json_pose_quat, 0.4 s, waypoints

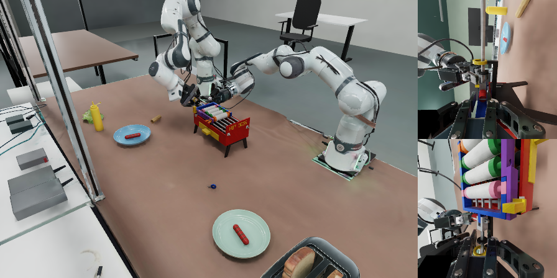R 313 -190 159, -71 2 -70, 70 -8 -71, 23. L 272 -154 151, 98 17 -2, -1 -6 -100, 22. Camera 1126 908 806, -53 -65 -55, -78 63 0
{"right": {"position": [0.313, -0.190, 0.159], "rotation": [0.267, -0.680, -0.624, 0.278], "gripper": 0.023}, "left": {"position": [0.272, -0.154, 0.151], "rotation": [0.525, -0.558, 0.443, -0.465], "gripper": 0.022}}

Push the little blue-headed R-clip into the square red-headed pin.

{"right": {"position": [0.341, -0.217, 0.207], "rotation": [0.267, -0.678, -0.625, 0.280], "gripper": 0.022}, "left": {"position": [0.232, -0.158, 0.191], "rotation": [0.523, -0.557, 0.443, -0.468], "gripper": 0.030}}
